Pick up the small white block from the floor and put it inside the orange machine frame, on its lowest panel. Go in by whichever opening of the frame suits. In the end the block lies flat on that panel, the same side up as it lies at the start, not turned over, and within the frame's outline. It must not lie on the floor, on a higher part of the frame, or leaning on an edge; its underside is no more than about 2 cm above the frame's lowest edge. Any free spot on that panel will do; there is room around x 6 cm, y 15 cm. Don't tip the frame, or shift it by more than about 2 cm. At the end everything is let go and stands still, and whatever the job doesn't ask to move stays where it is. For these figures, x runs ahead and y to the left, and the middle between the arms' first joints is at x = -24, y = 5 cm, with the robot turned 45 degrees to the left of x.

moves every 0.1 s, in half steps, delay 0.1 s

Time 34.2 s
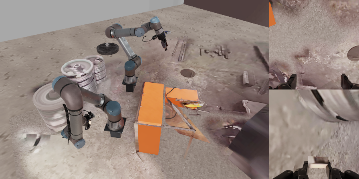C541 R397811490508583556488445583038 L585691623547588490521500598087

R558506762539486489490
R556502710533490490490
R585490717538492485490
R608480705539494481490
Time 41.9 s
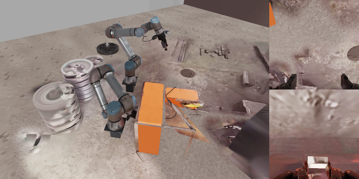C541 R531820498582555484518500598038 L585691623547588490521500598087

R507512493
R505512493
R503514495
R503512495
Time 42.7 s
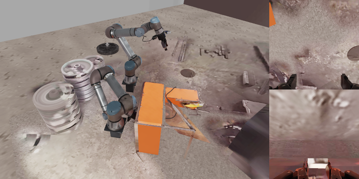C541 R532823496582555484518501598038 L585691623547588490521500598087

R502510498
R502510498
R502510498
R501510496
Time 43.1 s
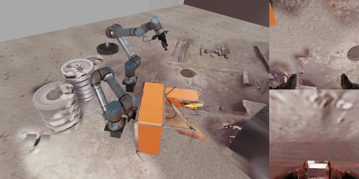C541 R532824495582555484518501598038 L585691623547588490521500598087

R501510496
R501510496
R502510498
R502508498
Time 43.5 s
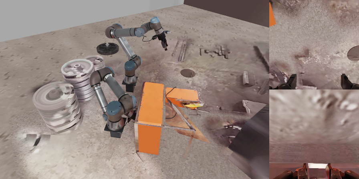C541 R533824495582555484518501598038 L585691623547588490521500598087

R502506498
R500504500
hold
hold
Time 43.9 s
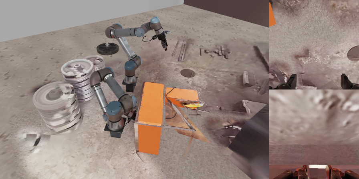C541 R533825495582555484518500598038 L585691623547588490521500598087

hold
R500502500502500500518
R500502500502500500518
R500502500500500500518
R500500500500500498518
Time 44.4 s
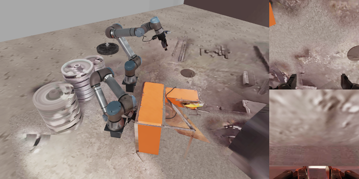C541 R533825495582555485518500598038 L585691623547588490521500598087

R500500500500500498518
R500500500500500500505
hold
hold
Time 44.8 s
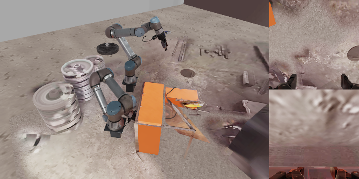C541 R533826495582554485518500598056 L585691623547588490521500598087

hold
hold
hold
hold
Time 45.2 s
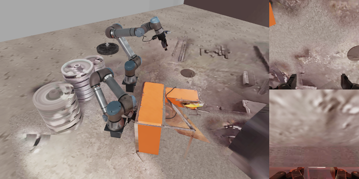C541 R533826495582555485518500598056 L585691623547588490521500598087

hold
R485472517
R469444536500500502500
R460444541501500504500
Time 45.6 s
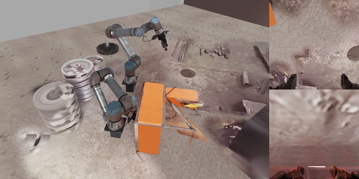C541 R532825495582555485518500598056 L585691623547588490521500598087

R456452540
R457466534501500506500
R458476529
R458482527
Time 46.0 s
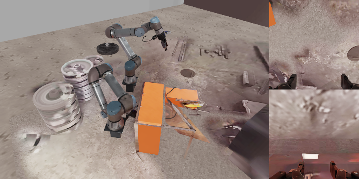C541 R527818500581557485518499598056 L585691623547588490521500598087

R458486525499500504500
R460488525
R465492522
R464472549
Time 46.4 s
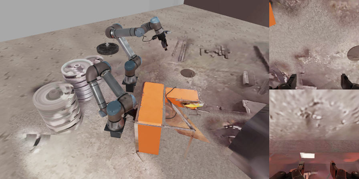C541 R523817503580558485518500598056 L585691623547588490521500598087

R462454575
R469456568
R479464554
R489478532
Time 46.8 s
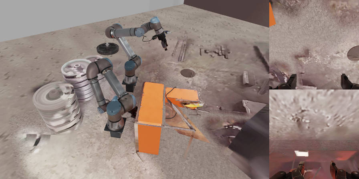C541 R518812511580558485518500598056 L585691623547588490521500598087

R495488517
R497494509
R497498505
hold
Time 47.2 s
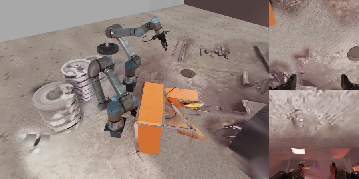C541 R518811513580558485518500598056 L585691623547588490521500598087

hold
hold
hold
hold
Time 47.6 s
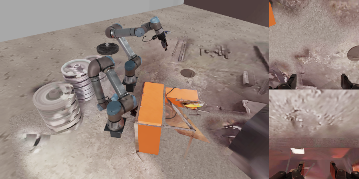C541 R517811513580558485519500598056 L585691623547588490521500598087

hold
hold
hold
hold
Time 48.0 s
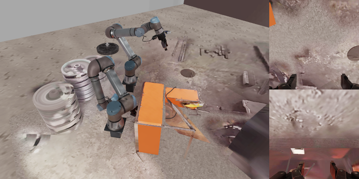C541 R517811513580558485518500598056 L585691623547588490521500598087

hold
hold
hold
hold
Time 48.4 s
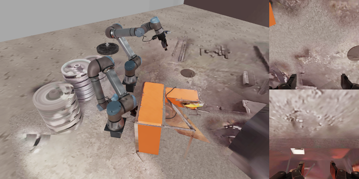C541 R517811513580558485518500598056 L585691623547588490521500598087

hold
hold
hold
hold
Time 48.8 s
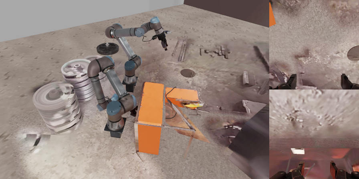C541 R517811513580558485518500598056 L585691623547588490521500598087

done
